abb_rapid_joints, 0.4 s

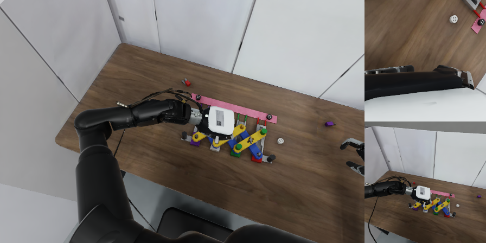R joints -3 -57 1 -11 -33 -14 18, 418 -348 137, 16 31 -94, 79 53 31, 39, tips -48 129 170, -44 183 167, -39 122 101, -55 121 97, -76 122 92. L joints -47 47 -59 -14 35 -14 -23, 368 67 101, 0 -4 -100, 5 -100 4, 9, tips 27 143 171, 25 167 171, 27 120 107, 46 120 106, 67 124 106. Camera 56 99 807, 42 13 -90, 31 -95 0
T_ROB_R: MoveAbsJ [-2.6,-57.1,1.2,-11.1,-33.5,-14.0,18.4], vmax, fine, tool0;
T_ROB_R: g_MoveTo 39.2;
T_ROB_R: Set_thumb [-47.6,128.7,169.8];
T_ROB_R: Set_index [-43.9,183.5,167.1];
T_ROB_R: Set_middle [-39.2,121.9,100.5];
T_ROB_R: Set_ring [-55.3,121.4,96.5];
T_ROB_R: Set_little [-76.0,121.6,91.6];
T_ROB_L: MoveAbsJ [-47.4,47.0,-58.6,-14.2,35.4,-13.8,-23.1], vmax, fine, tool0;
T_ROB_L: g_MoveTo 8.5;
T_ROB_L: Set_thumb [26.5,142.8,171.3];
T_ROB_L: Set_index [25.0,167.1,170.8];
T_ROB_L: Set_middle [27.4,120.3,106.9];
T_ROB_L: Set_ring [46.2,119.6,106.3];
T_ROB_L: Set_little [66.5,124.0,105.7];

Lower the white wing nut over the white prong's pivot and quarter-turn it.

T_ROB_R: g_MoveTo 44.9;
T_ROB_R: Set_thumb [-47.5,129.1,169.7];
T_ROB_L: MoveAbsJ [-49.6,46.6,-64.6,-11.9,36.6,-12.6,-17.7], vmax, fine, tool0;
T_ROB_L: g_MoveTo 0.0;
T_ROB_L: Set_thumb [26.6,142.5,171.4];
